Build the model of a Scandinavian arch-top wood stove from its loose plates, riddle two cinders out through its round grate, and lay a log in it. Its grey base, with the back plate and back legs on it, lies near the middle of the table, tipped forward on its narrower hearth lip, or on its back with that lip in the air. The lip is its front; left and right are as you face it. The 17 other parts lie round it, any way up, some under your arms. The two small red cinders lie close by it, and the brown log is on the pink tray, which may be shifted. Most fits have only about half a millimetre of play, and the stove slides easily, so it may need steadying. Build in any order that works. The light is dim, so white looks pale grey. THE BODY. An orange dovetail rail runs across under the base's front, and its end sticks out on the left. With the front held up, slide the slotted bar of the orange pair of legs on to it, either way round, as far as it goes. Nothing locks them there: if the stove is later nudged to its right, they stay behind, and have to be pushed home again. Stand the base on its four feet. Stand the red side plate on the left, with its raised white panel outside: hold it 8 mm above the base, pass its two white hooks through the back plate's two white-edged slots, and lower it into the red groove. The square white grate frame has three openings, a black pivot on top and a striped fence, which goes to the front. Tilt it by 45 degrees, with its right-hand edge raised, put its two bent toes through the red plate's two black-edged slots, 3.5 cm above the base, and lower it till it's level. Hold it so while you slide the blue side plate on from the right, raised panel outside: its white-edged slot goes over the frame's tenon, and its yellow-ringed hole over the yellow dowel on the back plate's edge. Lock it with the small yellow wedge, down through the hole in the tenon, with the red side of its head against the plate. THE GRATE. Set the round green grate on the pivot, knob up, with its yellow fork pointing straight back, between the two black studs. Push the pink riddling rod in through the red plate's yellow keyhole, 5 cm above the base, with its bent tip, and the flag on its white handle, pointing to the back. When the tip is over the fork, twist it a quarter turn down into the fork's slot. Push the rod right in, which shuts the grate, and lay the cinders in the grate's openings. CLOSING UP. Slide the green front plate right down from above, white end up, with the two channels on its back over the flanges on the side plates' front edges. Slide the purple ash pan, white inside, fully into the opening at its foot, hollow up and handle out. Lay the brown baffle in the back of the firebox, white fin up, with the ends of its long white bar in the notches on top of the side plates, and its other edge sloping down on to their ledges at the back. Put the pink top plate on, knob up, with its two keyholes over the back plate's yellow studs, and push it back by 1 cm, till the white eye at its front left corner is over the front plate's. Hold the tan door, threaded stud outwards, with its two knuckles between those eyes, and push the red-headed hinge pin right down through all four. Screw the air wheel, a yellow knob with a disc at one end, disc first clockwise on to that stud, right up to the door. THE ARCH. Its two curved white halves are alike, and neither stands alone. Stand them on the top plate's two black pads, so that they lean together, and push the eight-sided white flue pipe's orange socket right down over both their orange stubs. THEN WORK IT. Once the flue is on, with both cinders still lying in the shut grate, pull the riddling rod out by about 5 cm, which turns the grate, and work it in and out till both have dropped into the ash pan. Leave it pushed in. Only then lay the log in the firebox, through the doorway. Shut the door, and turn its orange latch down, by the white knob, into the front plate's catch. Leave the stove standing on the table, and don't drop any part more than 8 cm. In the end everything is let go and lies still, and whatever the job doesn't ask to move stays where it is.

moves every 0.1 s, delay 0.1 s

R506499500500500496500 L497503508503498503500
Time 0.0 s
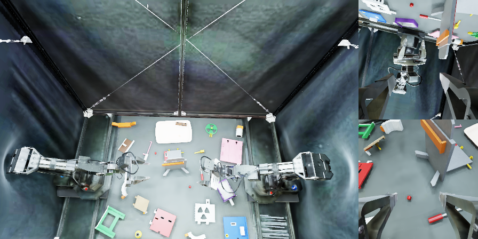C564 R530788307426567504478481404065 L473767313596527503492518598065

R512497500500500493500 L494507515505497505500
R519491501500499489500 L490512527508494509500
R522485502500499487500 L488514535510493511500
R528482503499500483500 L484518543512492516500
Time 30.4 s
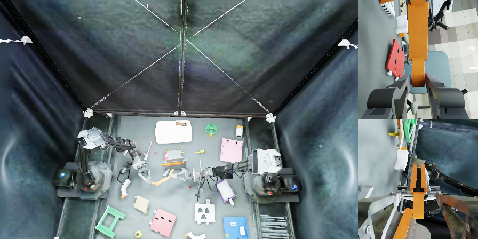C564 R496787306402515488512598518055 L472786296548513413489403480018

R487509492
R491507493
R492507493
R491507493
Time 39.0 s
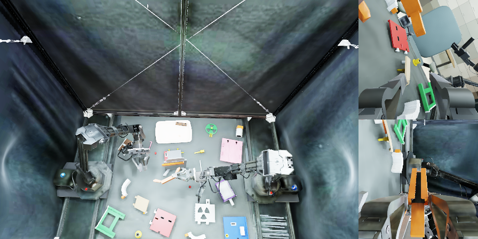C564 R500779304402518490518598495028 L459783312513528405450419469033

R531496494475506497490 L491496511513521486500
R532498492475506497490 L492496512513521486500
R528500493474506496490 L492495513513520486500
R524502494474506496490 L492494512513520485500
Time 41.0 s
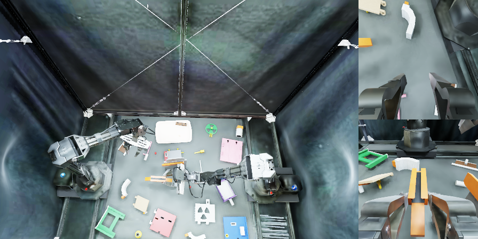C564 R481797303407536501498498400028 L440781335480593469409494541033

R487517493 L494496514513520485500
R491512495 L494496514514520486500
R494503494 L495497513512518488500
R494496494 L497497511510516489500
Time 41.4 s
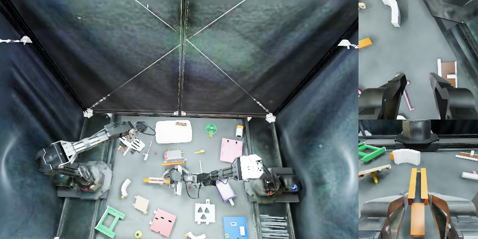C564 R480805302407536501498498400028 L438781339489598484419500558033

R494492495 L498498509508512491500
R494492495 L499498508507510492500
R494492495 L499499508506508494500
R494492495 L499499507505506495500
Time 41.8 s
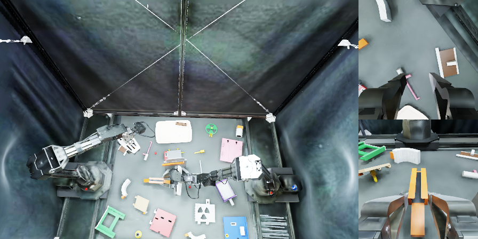C564 R479805302406535501498498400028 L437780341497600493428502570033

R497494495 L500499506504503497500
R498495495 L501499506503501498500
R499497497 L501500505
R499497498 L502500504
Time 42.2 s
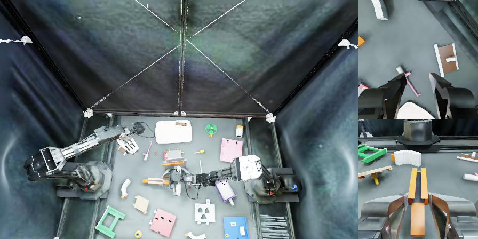C564 R479804302406534500499498400028 L436780342499600496431502572033

R499497498 L501500504
R499497498 L501500504
R498497498 L502499504
R499497498 L502499504
R499498499 L502499504
R500498499 L501499504
R500498499 L501499504
R500498499 L501499504
L502500503
L501500503
L501500503
L501500503
L501500503
L501500503
L501500503
L501500503
L501500503
L501500503
L501500503
R500504502 L501500503
R500508503 L500500502
R501513502500499501490 L501500502
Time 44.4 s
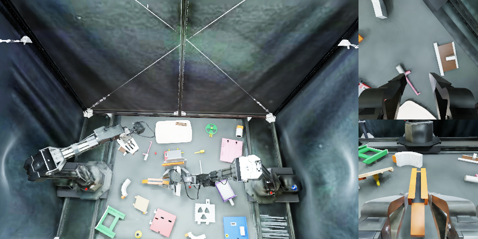C564 R478803301405533500500498400028 L436780343500600497431502572033

R502519502 L501500502
R502519503499499500490 L501500502
R502517504
R502518504 L501500502
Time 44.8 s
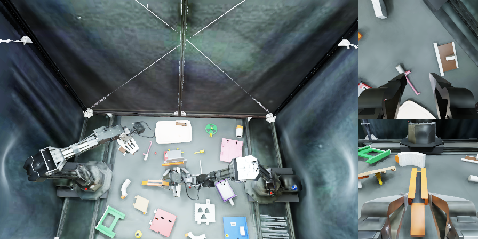C564 R478805300405530497502498400028 L436780343500600497431502572033

R502517506500500499490 L501500502
R502515505
R501512506 L500500502
R501510507 L501500502
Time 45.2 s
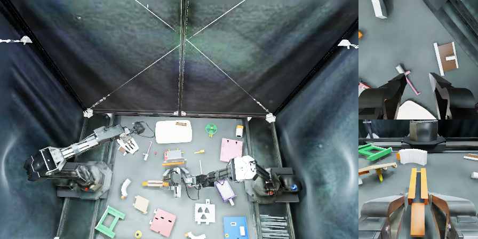C564 R478808299405530496504498400028 L436780343500600497431502572033

R501510504
R501508502 L500500502
R501508502 L500500502
R501508503
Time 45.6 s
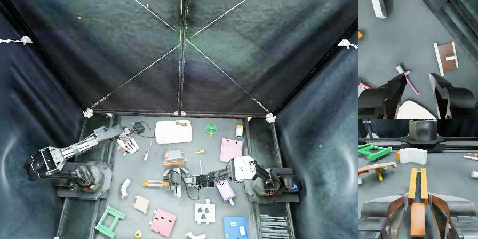C564 R478808299405530496503497400028 L436780343500600497431502572033

R501508502 L501500502
R501508502 L500500502
R501508502
R501506502
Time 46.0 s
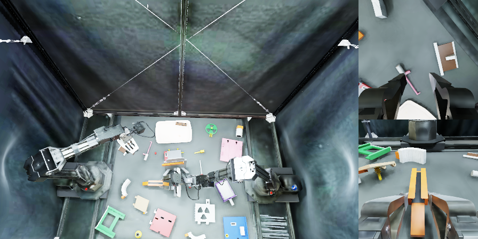C564 R479809299405530497503497400028 L437780343500600497431502572033

R500504502
R500502502
R499501502
R500502502
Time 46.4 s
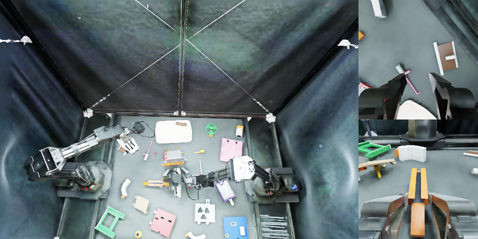C564 R479810300405531497503497400028 L437780343500600497431502572033

R500502502
hold
R500502502
R500502502
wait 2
R500501501500499500518
R501501501500499500518
R500499501500500501515
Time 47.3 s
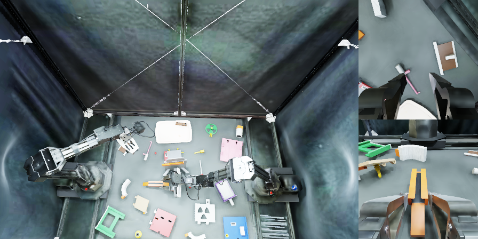C564 R479810299405531496504498400042 L437780343500600497431502572033

R500500503
R500501503
R500501502
R501502503
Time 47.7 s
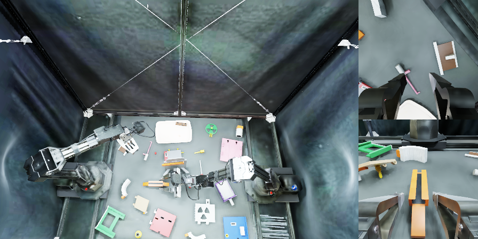C564 R479810299405530496504498400044 L437780343500600497431502572033

R500500502
hold
R500500502
hold
R501501502
R501501502
R500500502
R501501502
R500500502
R500501502
hold
R506499501 L508492498
R511497503 L515484497500501500500
R520494502 L527484494501506497500
R525488503 L535487492501511493500
R532482503500501497500 L548492488502516490500
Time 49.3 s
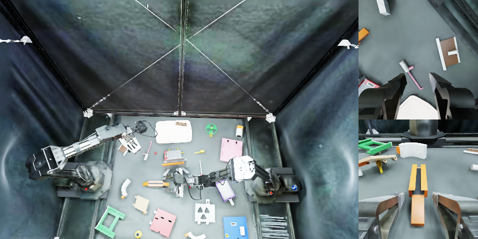C564 R484810299405531496503497400044 L443776342502600498435503576033

R539480504501501494500 L559493486502519489500
R548478505502501485500 L568494484503521488500
R555478506503501479500 L572495482503522487500
R563478508504501475500 L573495482502521487500
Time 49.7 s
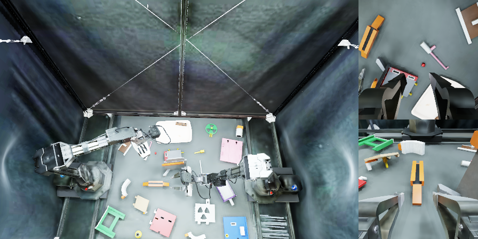C564 R498803300411545497502499400044 L464775339515599499455508589033

R567478508504501474500 L573495482502521487500
R571478509503501473500 L564494483502518488500
R573478509503501472500 L555493485502516489500
R575480509502501472500 L545493487501512491500
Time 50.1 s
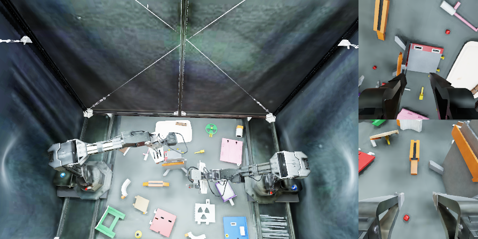C564 R518795302426567500502502400044 L484775335525597497475510596033

R574480508501502472500 L538493489501510492500
R572481507500503471500 L530493490501508493500
R568480507500502472500 L524493490501507494500
R560479506499502473500 L515493492500504496500
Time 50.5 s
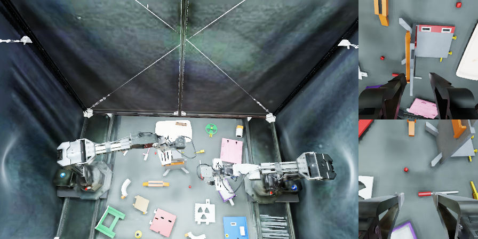C564 R546787305456590502502503400044 L496776333531595495487509599033

R556480506498503473500 L510492494500502497500
R546484505498503476500 L506492495
R536486504498503480500 L505493495
R526490502498502484500 L505493495
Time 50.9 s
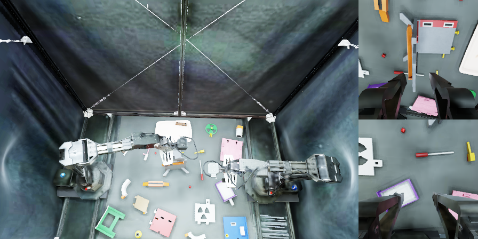C564 R563781307484599501499501400044 L497775332532595495488510599033

R521492502498501486500 L505493495
R515494501498501489500 L504493495
R511497501498501491500 L504494495
R506499501499501494500 L504493495
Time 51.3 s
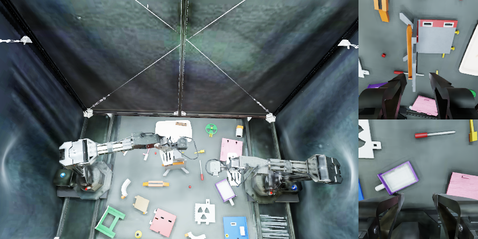C564 R569779307496600499498499400044 L497775332532595495488510599033

R502500500499500497500 L504493495
R501501500 L504494495
L504493495
L504493495
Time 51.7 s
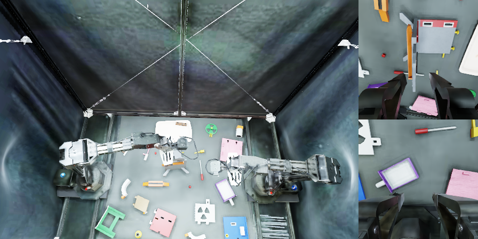C564 R570778307497600499497499400044 L497775332532595495488510599033

L504493495
L504493495
L504493495
L503494495
L503495497
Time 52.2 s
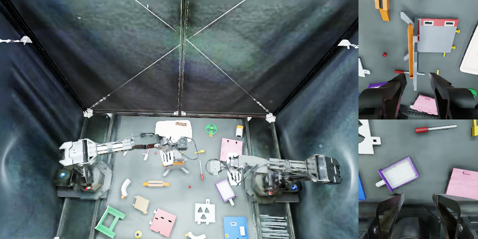C564 R570779307498600498497498400044 L498775332533594494489510599033

L502496499
L501497499
L501497499
L501497499
L500498499
L500498499
L501498500
L500498500
L501498500
L500498500
L501497500
L502507499
L502514498500501500500
L502518497
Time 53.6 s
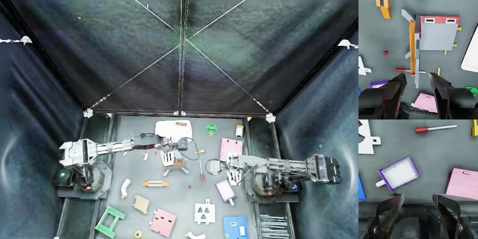C564 R570779307498600498497498400044 L500775331534594495490510599033

L500520497
L500519498
L499515499
L500513498
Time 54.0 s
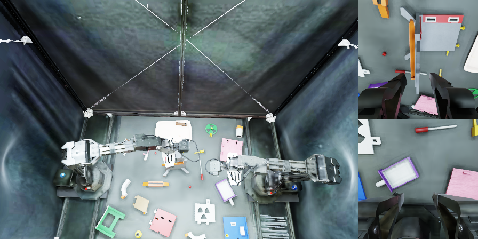C564 R570779307498600498497498400044 L501779331534594494490510599033

L500513498
L500514498
L498511498
L497509498
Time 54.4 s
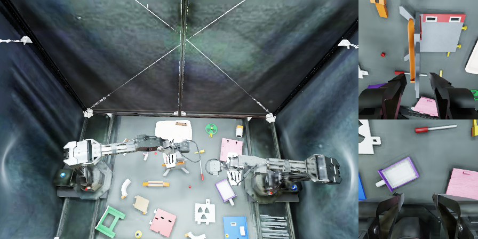C564 R570779307498600498497498400044 L502781331534594494490510599033

L497508498
L499504499
L500502499
hold
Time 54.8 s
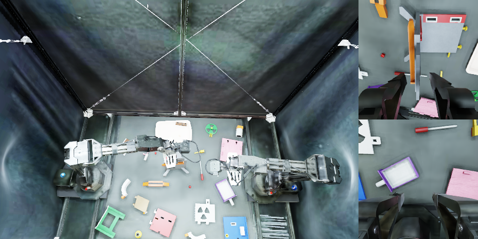C564 R570779307498600498497498400044 L502782331533594494490510599033

hold
hold
hold
hold
L500500501500500500466
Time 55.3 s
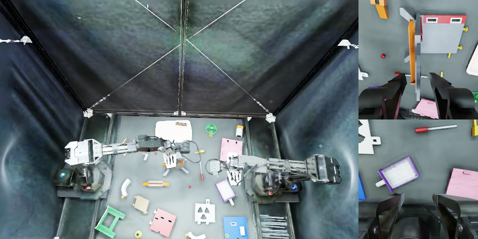C564 R570779307498600498497498400044 L502782331533594494490510599033

L500501500500500500466
L499501500500500500480
L500500500500500500495
L500500501500500500495
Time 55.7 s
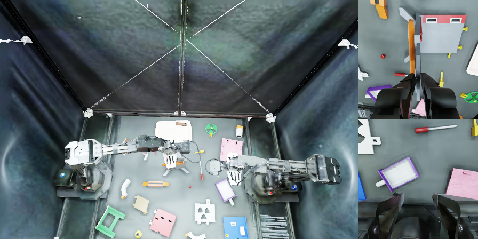C564 R570779307498600498497498400044 L502782331533594494490510599005

L499501501500500500495
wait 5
L500494500
L500488501
L501484499503500500495
L504481498506501499495
L507484496513502498495
L509488494519503498495
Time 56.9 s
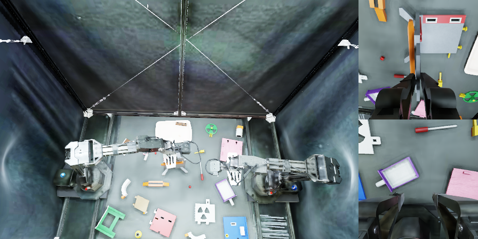C564 R570779307499600498497498400044 L501781330530595500491503600005

L510491493523504498496
L510494492525504498496
L509498494525504499496
L508502495525504500496
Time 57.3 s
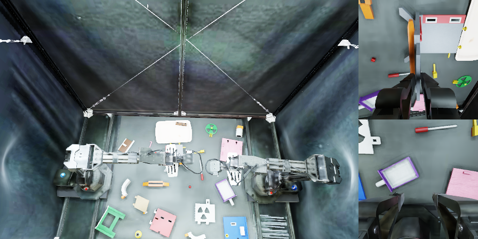C564 R570779307499600498497498400044 L504779328531593521495480598005

L507503495525505500496
L506503496526505501495
L505501497523504501495
L505499499520503500495
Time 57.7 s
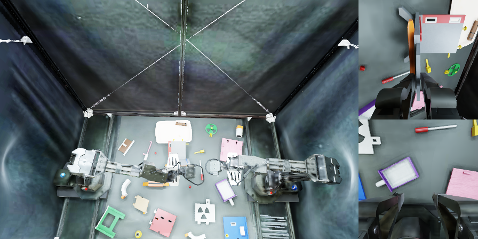C564 R570779307499600498497498400044 L507781325531584544501454589005

L503498501517502500496
L503498502515502500495
L501497502512501500495
L501496503509501499495
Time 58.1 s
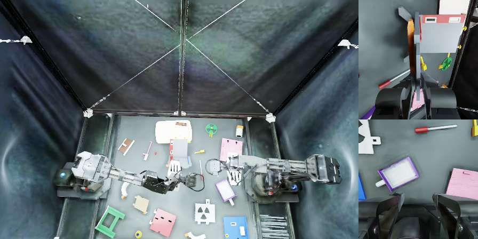C564 R570779307499600498497498400044 L508782324532576556504440580005

L500495503507500499495
L500495504505500499496
L500494505503500499496
L500494504503500499496
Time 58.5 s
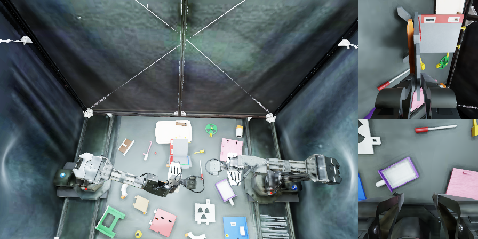C564 R570779307499600498497498400044 L509782323532574559504436577005

L500494505503500499495
L500494504503500499496
L500493504503500499496
L500493504503500499496
L500494504503500499496
L500494504503500499496
L500493504503500499496
L500493504503500499496
L500493504503500499496
L500493504503500499495
R498501502502501503500 L500493504503500499496
R495502504504501506500 L500493504503500499495
R493504507507502511500 L500493504503500499496
R491505508509502514500 L500494504503500499496
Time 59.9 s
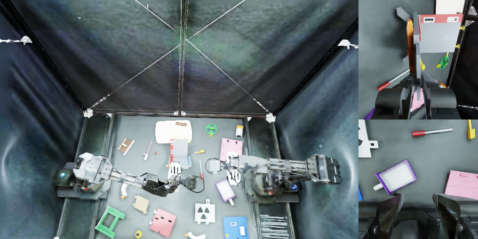C564 R568779309494600501496501400044 L509782323532574559505436577005

R487506510510502518500 L500495503
R485507512511502521500 L500495502
R483508515511503523500 L499497501
R481509515510503524500 L500496501
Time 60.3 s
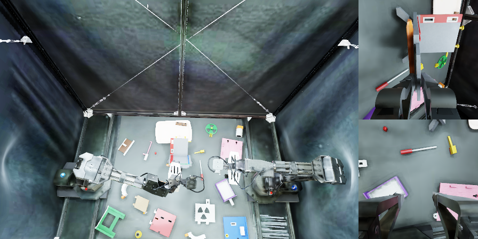C564 R562781315469594516487513402044 L509782324533573560505435576005

R478510517509503524500 L500496501
R477511519508503524500 L500496501
R475511522505504524500 L500496501
R473512525502505525500 L500497501
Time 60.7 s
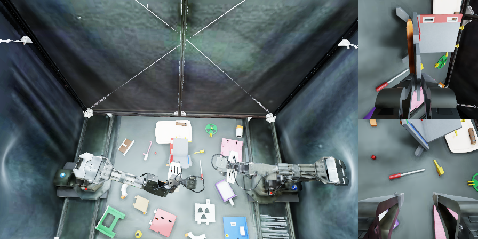C564 R555784320447581526479517404044 L509782324533573561505435576005

R471514527497505524500 L500497501
R470517527492504522500 L500496500
R474514525490504518488 L499498500
R483511515490502512488 L500497500
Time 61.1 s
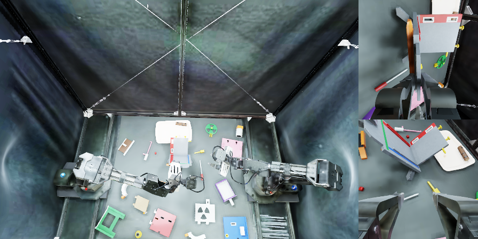C564 R543788333427562528466502406039 L509781324533572561505434575005

R483512513487500511493 L500498500
R481512514484497512500 L500498500
R478510517481498514500 L500498500
R478508516480497514500 L500498500
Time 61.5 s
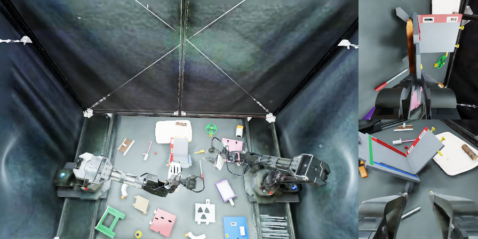C564 R537792339419556517466479408033 L509781324533572561505434575005

R479507515479496514500 L500498500
R481505514479496514500 L500498500
R482505513479495514500 L500498500
R482504513479493513500 L500498500
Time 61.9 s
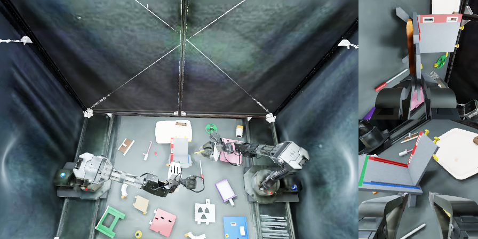C564 R531794344411546503473454416033 L509781324533572561504434575005

R483503512479492513500 L500498500
R487502510483492511500 L500498500
R489500507486492510500 L500498500
R491499505489493508500
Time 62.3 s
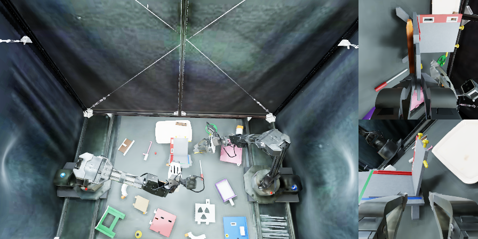C564 R525796349406530485489429430033 L509781324533572561504434575005

R493499504491494507500
R495497504494495506500
R496497503496496505500
R497496501498498503500
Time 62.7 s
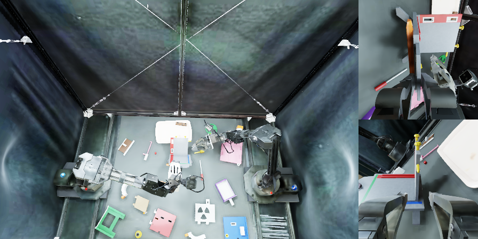C564 R523797351405522476498422437033 L509781324533572561504434575005

R499495500
R500495500
R500495500
R500495500
R500495500
R500495499
R500495500
R500495499
R500496499
R500495500
R500495500
R500495500
R500495500
R500495500
R500495500
R500496500
R500496500
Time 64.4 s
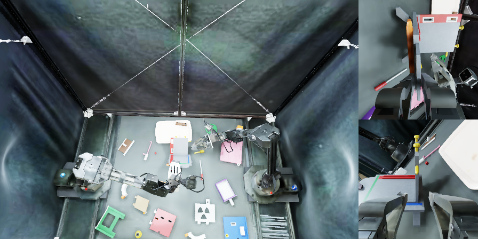C564 R523797351405521476499422438033 L509781324533572561504434575005

R500497500
R500497500
R500497500
R500497500
R500497500
R500498500
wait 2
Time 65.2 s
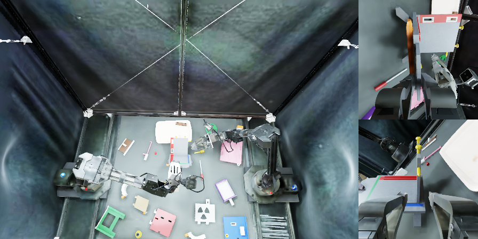C564 R523796351405521476499422437033 L509781324533572561504434575005

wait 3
R492504495
R485508491
R485509490
R486511489
R486510494
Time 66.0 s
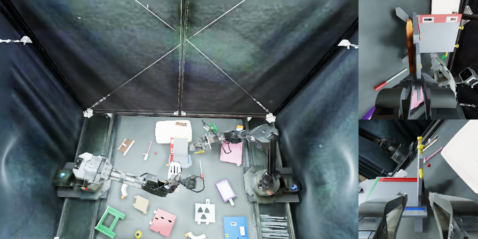C564 R519797350405520477499422437033 L509781324533572561504434575005

R485510494
R485508494
R489508494
R490507495
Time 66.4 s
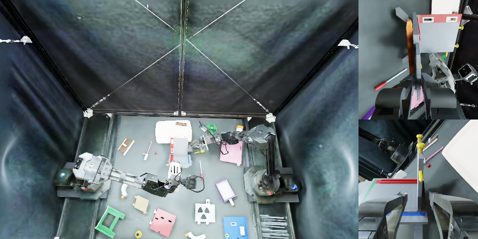C564 R516798349405520477499422437033 L509781324533572561504434575005

R490508495
R489508495
R492507495
R495506495
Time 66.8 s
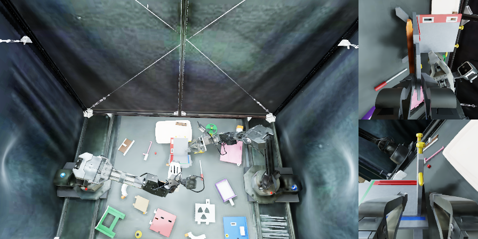C564 R513798348405520477499422437033 L509781324533572561504434575005

R496504498
R497503499
R497503500
R498504499
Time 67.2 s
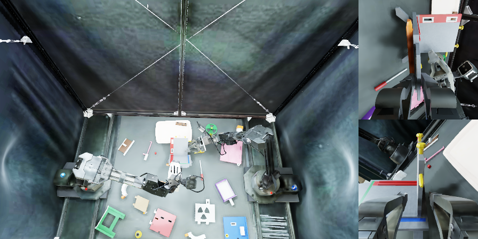C564 R513798348405520477499422437033 L509781324533572561504434575005

R498503499
R498503499
R498503499
R498503499
R498503499
R498503499
R499503498
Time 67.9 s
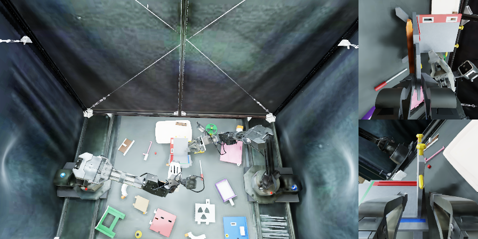C564 R513798349405520477499422437033 L509781324533572561504434575005

R499503498
R499503498
R499503498
R499502498
R499502498
R499502498
R499502498
R499502498
R499503498
R499502498
R499501498
R499501498
R500502498
R499502498
R499502498
R499501498
R500501497
R500501497
R499501498
hold
R500501498
hold
R500501497
R500501497
R499501498
R499501498
R500501498
R500501497
hold
R500501498
R499501498
R499501498
R500501498
hold
R500501499499500501467
